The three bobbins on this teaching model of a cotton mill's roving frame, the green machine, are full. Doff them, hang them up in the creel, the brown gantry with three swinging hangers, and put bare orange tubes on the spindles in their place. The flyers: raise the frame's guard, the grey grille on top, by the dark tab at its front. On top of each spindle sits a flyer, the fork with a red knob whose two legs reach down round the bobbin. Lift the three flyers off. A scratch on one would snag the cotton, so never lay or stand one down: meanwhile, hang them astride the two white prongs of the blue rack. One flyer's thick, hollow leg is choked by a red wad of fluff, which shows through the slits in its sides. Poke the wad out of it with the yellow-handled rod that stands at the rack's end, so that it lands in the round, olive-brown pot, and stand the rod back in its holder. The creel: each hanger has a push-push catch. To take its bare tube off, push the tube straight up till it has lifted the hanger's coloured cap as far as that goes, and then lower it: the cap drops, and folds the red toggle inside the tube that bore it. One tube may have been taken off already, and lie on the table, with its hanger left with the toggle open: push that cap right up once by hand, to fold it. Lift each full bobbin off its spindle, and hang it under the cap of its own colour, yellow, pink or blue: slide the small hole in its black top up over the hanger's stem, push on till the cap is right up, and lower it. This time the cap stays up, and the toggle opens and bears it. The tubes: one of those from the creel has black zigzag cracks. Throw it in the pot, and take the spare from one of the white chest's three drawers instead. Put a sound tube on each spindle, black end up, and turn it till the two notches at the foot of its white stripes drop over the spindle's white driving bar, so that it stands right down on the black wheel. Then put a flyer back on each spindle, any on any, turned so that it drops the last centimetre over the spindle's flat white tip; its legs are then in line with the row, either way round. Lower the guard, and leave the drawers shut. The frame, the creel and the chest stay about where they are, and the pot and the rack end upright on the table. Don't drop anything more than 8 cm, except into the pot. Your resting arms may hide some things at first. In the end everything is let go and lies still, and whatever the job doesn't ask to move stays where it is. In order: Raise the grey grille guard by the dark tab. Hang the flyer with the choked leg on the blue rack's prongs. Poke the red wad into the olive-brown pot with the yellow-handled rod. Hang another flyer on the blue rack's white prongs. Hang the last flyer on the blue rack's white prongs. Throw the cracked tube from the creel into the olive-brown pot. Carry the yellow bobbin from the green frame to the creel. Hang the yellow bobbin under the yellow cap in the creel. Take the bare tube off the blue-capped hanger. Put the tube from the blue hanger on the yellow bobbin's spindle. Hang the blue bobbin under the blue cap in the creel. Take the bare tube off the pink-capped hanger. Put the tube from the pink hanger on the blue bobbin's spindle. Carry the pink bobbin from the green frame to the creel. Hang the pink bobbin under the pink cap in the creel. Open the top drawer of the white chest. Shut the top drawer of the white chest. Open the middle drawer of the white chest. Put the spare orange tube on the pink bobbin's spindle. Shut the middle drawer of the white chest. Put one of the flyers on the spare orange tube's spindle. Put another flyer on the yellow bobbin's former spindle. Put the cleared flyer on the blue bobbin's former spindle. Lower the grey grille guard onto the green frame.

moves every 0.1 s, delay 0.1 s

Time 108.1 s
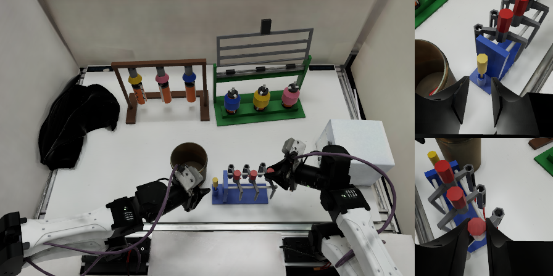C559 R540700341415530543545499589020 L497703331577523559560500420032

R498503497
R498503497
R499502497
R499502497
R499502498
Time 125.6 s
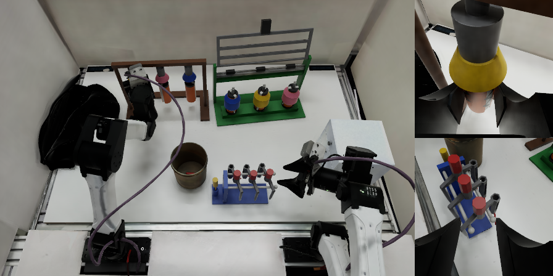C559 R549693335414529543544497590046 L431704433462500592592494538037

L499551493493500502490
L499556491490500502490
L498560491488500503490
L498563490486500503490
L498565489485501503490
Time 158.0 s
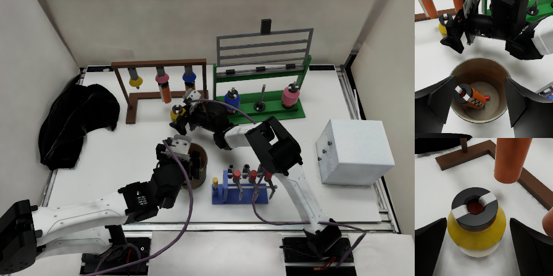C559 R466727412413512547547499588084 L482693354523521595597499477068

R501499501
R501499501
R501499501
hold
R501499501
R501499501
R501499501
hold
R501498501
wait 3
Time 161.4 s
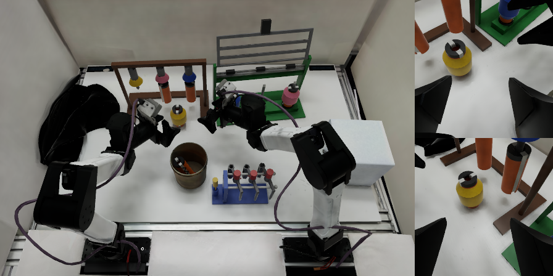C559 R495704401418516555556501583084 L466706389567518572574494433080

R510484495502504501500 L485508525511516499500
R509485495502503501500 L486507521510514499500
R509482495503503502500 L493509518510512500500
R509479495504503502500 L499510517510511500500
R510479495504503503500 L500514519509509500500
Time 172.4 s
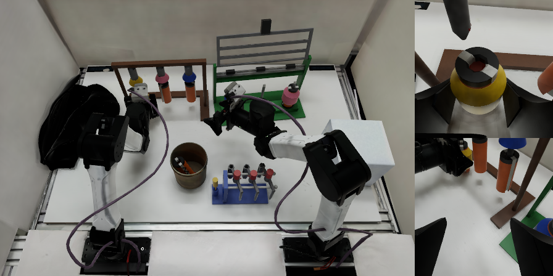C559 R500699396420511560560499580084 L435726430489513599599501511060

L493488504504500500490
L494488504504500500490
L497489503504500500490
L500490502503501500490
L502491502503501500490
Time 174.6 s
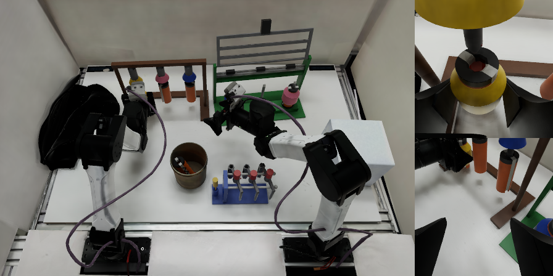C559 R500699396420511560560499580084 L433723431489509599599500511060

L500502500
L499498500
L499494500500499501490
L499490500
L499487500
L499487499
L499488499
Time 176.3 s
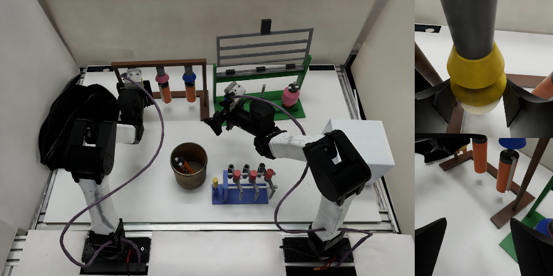C559 R500699396420511560560499580084 L433708430489511599599501511060

L499481504
L499484504
L499487504
L499487504503500500490
L499487504503500500490
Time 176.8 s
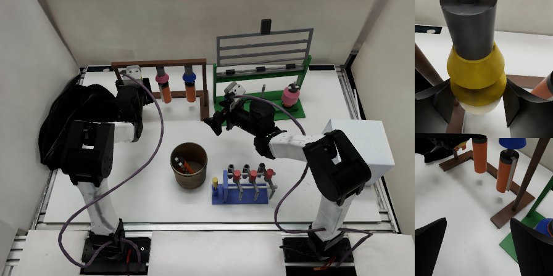C559 R500699396420511560560499580084 L433706430489513599599501511060

L499486504504500500490
L499487504504499500490
L499489503503499500490
L499491502
L499491502
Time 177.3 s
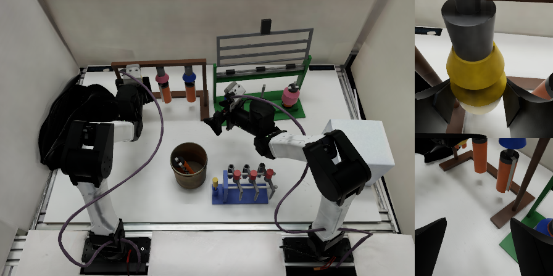C559 R500699396420511560560499580084 L433705431489512599599501511060

L500491502503500500490
L500491502503500500490
L500492502503500500490
L500492502503500499490
L500492502503500499490
L500498502503500500490
L500504501503500500490
L499511501503500500490
L499516501503500500490
L499520501503500500490
L499523500
L499526498
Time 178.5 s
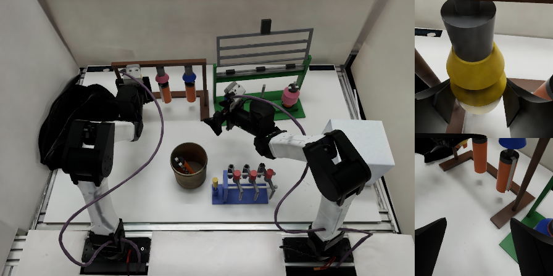C559 R500699396420511560560499580084 L433705432489510599599501511060

L499529497
L499530495
L499533494
L499536493497500500490
L499538492496500500490
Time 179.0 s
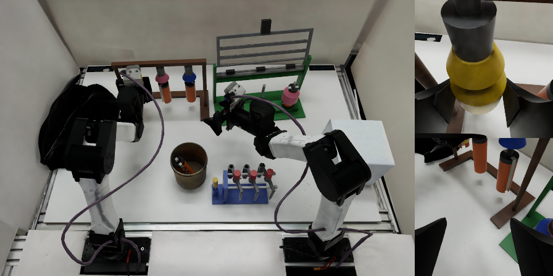C559 R500699396420511560560499580084 L433705433489505599599500511060

L499538492495500500490
L499538491494500501490
L499538491493500501490
L499538491493500501490
L499539491493500500490
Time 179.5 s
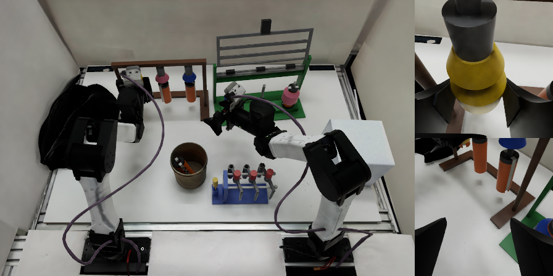C559 R500699396420511560560499580084 L433704433489503599599500511060

L499538491493500500490
L499537492491500501490
L499529493492500500490
L500522495492500500490
L500518496493500500490
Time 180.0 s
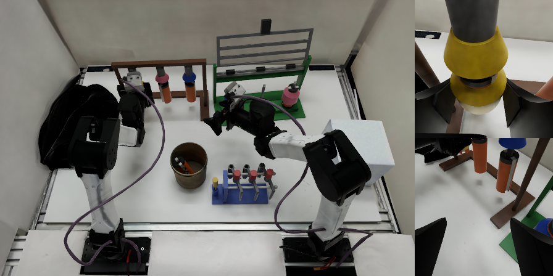C559 R500699396420511560560499580084 L433710432489504599599500511060

L500515497494500500490
L500513498494500500490
L500511498496500500490
L500507499
L500504499
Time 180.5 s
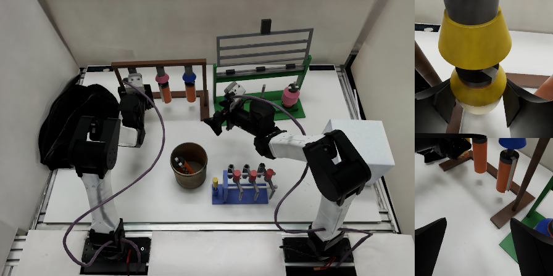C559 R500699396420511560560499580084 L432713431489507599599501511060

L500504499
L500504499
L500504499
L500504499
L500504499
L500504499
L500504499
L500504499
L500504499
L500504499
L500502499
L500501500
L500501500498500500514
L500501500498500500514
L500501500498500500514
L500494501
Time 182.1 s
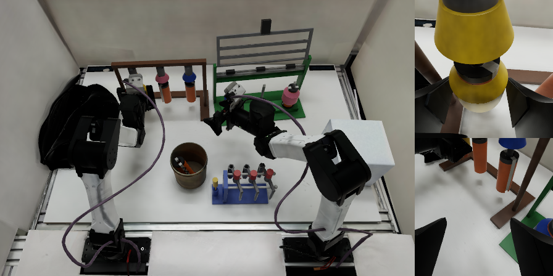C559 R500699396420511560560499580084 L432716430489513598599502511072

L500487503504500500500
L500485504506500500500
L500485504506500500500
L500485504505500500500
L500486503505500499500
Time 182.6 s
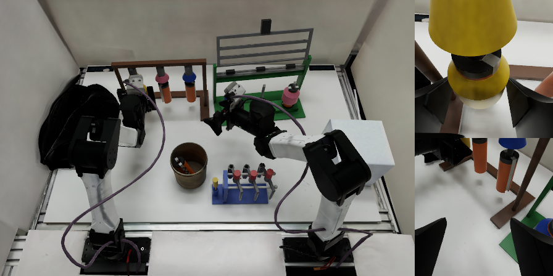C559 R500699396420511560560499580084 L432716430489512599599502511073

L500488503504500500500
L500489502504500500500
L500492502
L500494501
L500496501
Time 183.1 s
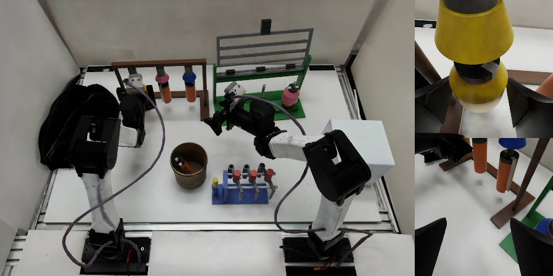C559 R500699396420511560560499580084 L432714431489509599599501511073

L500497501
L500498500
L500498500
L500498500
L500498500
L500498500
hold
L500498500
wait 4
L500498500
hold
hold
hold
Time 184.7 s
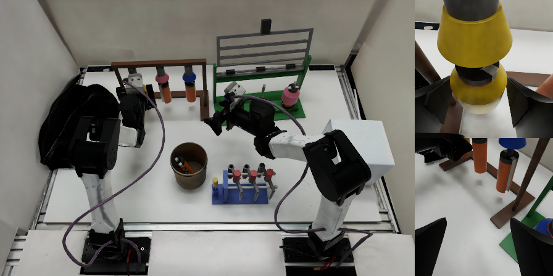C559 R500699396420511560560499580084 L432713431489508599599501511073

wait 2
L500502494
L500502488500499500500
L502502476
L503504465
L509502459500500498500
L513499457501502496500
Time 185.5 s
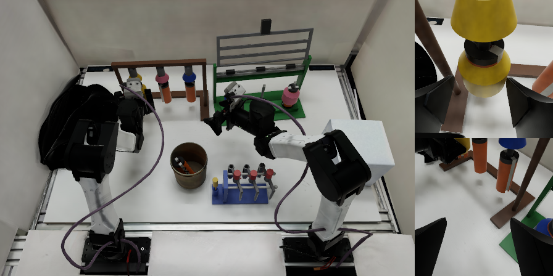C559 R500699396420511560560499580084 L431714422487510599599502513073

L528495463498506493500
L538492469496510491500
L533495480495509492500
L535501480492511494500
L537510477489513497500
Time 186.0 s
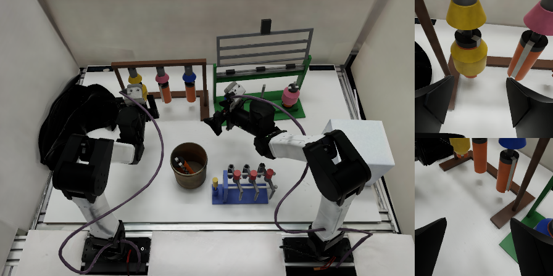C559 R500699396420511560560499580084 L440703413495506600600495505073

L543513474487515498500
L549509476490517500496
L551506480492518501500
L551509484493518502500
L552514494496519503500
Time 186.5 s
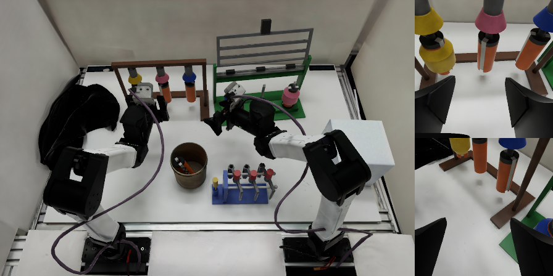C559 R500699396420511560560499580084 L455699407512511599599494488069

L552513504499519503500
L551510512503519503500
L546516523505517503500
L539518526506515503500
L532518527506513502500
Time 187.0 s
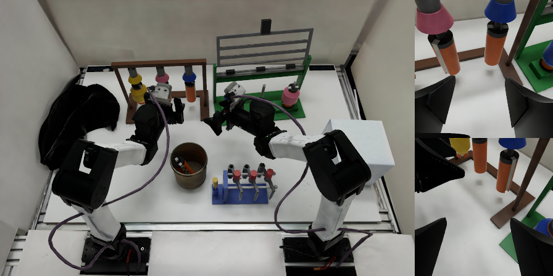C559 R500699396420511560560499580084 L470703411530511595595497470069

L525511519506510501500
L519508516506508500500
L515507515505507500500
L513509516504506500500
L512513514503505501500
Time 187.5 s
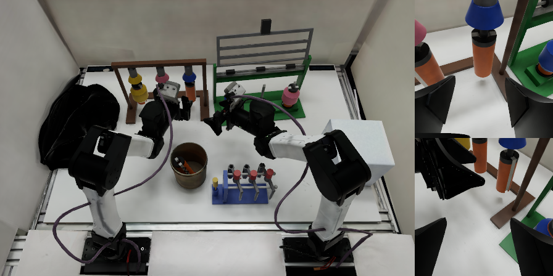C559 R500699396420511560560499580084 L475705417537506593593498463069

L509514512502504501500
L506513509502503501500
L505512509
L504512510
L504513512
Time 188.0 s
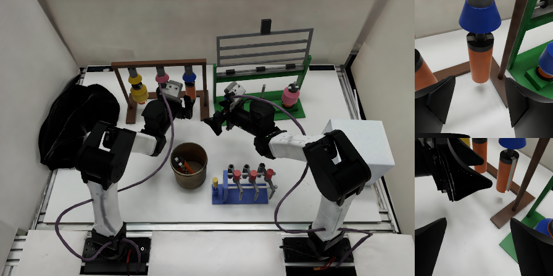C559 R500699396420511560560499580084 L477707419539504592592499461069

L503514511501501501500
L503514507
L503513504
L503511503
L503511503
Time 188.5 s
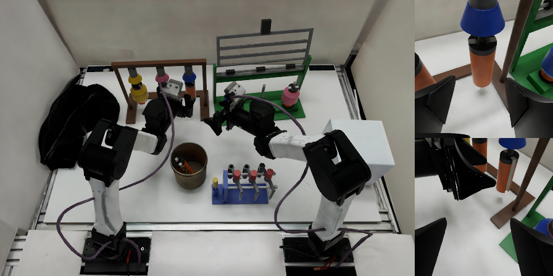C559 R500699396420511560560499580084 L477707421539503592592499461069

L503512503
L503511503
L503507502
L502501501
L502497500
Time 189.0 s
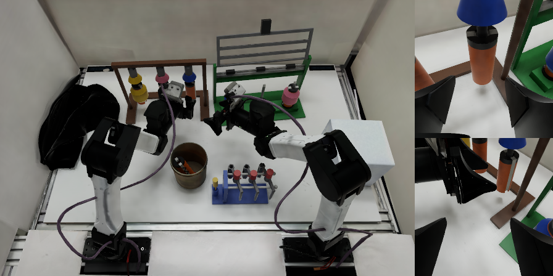C559 R500699396420511560560499580084 L477711422539504592592500461069

L501498500
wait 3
L502501504
L504501508
L507503515
L508507517
